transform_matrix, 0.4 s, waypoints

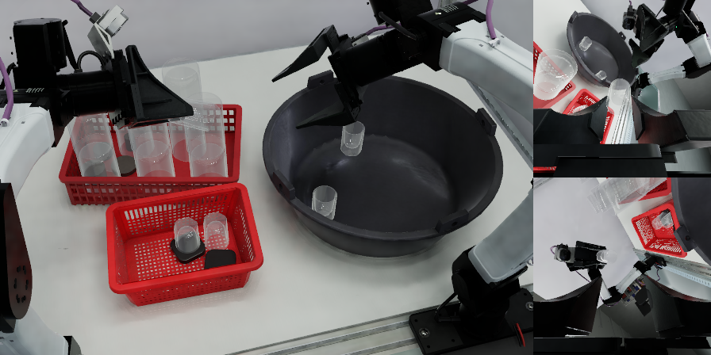R 267 -86 278, 32 79 -53, -51 -33 -79, 73. L 282 77 281, 16 -97 -18, -67 -23 71, 39. Camera -434 140 885, 67 -18 -72, -26 -97 0
right matrix: 0.799 -0.512 0.315 0.267 -0.522 -0.330 0.787 -0.086 -0.298 -0.793 -0.531 0.278; gripper: 0.073
left matrix: 0.729 -0.666 0.155 0.282 -0.007 -0.235 -0.972 0.077 0.684 0.708 -0.176 0.281; gripper: 0.039

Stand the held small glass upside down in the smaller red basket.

right matrix: 0.655 -0.701 0.283 0.264 -0.738 -0.514 0.437 -0.118 -0.161 -0.495 -0.854 0.210; gripper: 0.062
left matrix: 0.589 -0.808 -0.021 0.256 -0.395 -0.265 -0.880 0.109 0.705 0.526 -0.475 0.233; gripper: 0.000
